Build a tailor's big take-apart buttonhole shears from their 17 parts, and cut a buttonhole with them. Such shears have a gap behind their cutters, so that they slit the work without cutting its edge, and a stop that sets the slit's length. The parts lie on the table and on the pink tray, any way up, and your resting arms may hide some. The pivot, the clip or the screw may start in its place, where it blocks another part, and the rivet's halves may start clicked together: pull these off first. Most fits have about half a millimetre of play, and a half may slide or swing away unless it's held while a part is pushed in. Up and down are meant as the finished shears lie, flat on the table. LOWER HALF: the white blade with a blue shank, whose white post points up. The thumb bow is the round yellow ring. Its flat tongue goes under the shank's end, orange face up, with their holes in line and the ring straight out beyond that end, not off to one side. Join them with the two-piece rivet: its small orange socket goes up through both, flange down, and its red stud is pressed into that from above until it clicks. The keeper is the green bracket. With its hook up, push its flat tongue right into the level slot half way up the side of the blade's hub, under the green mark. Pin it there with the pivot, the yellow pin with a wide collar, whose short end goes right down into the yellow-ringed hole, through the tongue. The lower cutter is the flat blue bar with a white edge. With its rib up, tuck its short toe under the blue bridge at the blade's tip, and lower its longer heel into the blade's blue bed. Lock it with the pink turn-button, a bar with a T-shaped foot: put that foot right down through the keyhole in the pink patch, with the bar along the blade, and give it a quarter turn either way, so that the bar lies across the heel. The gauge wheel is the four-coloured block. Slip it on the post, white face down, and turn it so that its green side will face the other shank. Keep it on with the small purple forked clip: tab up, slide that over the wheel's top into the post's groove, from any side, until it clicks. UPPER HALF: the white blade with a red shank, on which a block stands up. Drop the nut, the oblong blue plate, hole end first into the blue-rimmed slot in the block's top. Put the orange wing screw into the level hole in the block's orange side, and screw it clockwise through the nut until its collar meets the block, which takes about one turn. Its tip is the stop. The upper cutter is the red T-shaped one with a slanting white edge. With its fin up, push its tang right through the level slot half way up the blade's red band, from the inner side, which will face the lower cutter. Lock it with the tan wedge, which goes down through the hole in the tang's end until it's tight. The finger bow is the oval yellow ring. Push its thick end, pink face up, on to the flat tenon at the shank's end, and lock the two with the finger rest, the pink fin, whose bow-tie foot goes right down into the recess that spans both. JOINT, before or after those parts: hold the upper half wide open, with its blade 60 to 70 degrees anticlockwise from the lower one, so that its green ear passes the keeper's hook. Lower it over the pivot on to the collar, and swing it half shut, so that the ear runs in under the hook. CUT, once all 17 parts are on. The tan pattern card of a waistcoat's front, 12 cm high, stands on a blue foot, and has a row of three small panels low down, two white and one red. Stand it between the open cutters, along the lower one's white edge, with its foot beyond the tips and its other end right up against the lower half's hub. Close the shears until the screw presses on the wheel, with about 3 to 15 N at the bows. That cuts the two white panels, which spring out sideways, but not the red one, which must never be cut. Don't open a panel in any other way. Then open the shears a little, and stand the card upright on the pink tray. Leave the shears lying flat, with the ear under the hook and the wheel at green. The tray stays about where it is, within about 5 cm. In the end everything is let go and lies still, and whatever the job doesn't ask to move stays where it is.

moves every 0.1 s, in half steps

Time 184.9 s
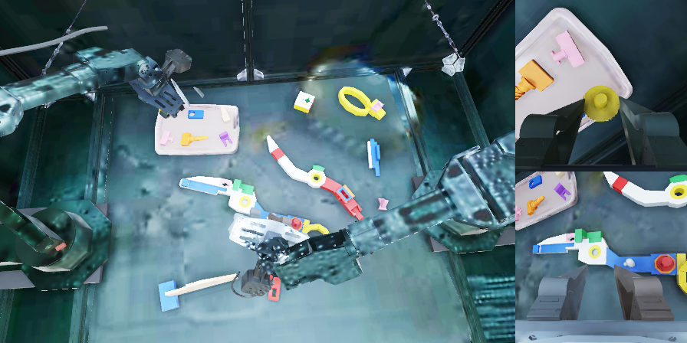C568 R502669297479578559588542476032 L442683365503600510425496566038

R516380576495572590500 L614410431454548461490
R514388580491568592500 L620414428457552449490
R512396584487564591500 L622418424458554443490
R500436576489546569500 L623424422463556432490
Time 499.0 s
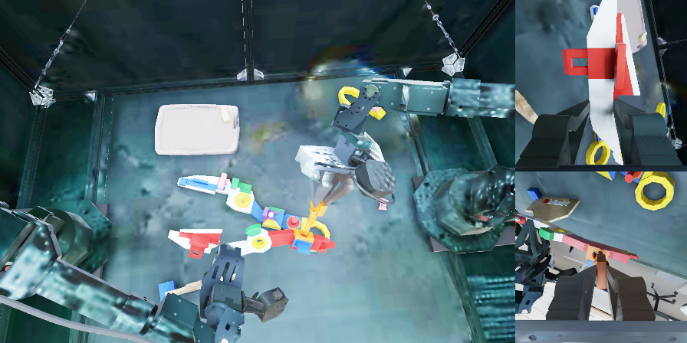C568 R526647291471572437592540503010 L482664276497566575530429564024

R497502494488520479491
R495502493488522479491
R494500495488522479491
R494500495490522479491
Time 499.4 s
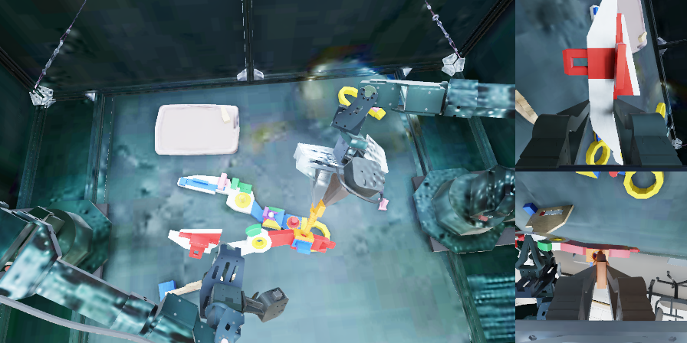C568 R527647291471572436596526487010 L482664275497566575530429564024

R494500495490522479491
R494500495490522479491
R492500495490520481491
R492502495490520481491
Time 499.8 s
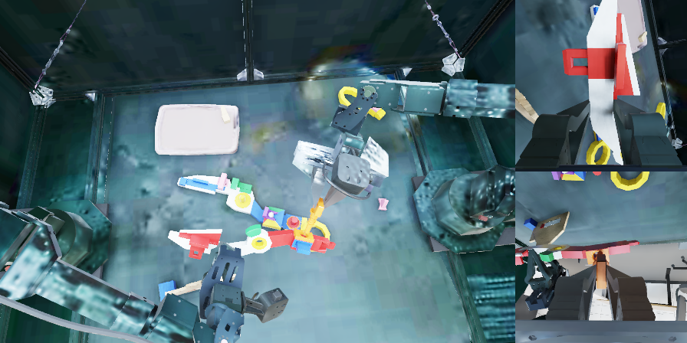C568 R527647291472571436595512471010 L482664275497566575530429564024

R492500495490522479491
R492502495490522479491
R492500495490522481491
R494500495490520481491
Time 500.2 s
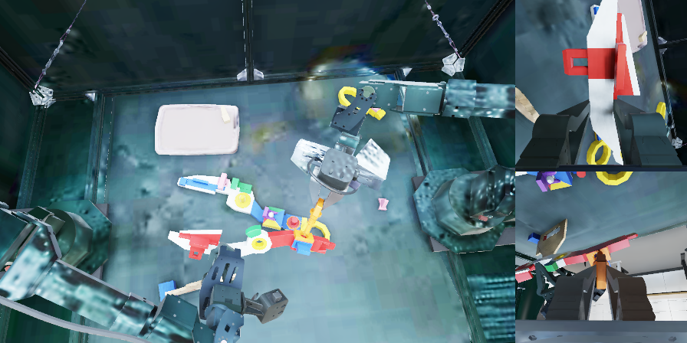C568 R527648290472571436590497457010 L482664275497566575530429564024

R492500495490522481491
R492502495490522479491
R494502495490522479491
R494502495490520481491
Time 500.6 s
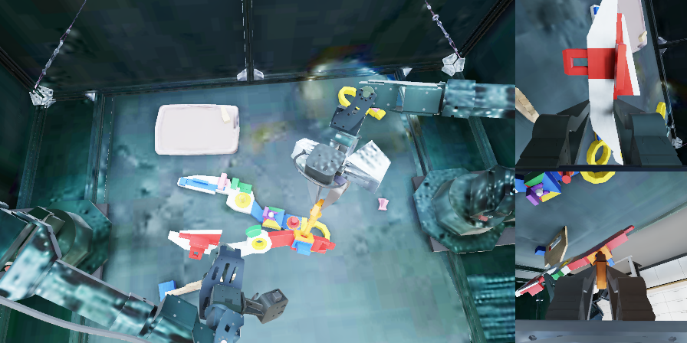C568 R527648290471571436582484446010 L482664275498566575530429564024

R494502495490520481491
R492502495490520481491
R492502495490520481491
R492502495490522481491
